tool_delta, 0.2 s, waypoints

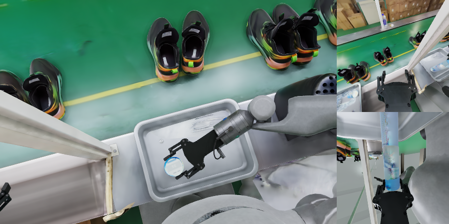R 19 731 22, -81 25 -53, 55 0 -84, 49. L -380 602 -29, 6 58 81, 99 3 -10, 70. Camera 942, 0 98 22, 100 0 0

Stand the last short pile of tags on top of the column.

R500500500500500500483
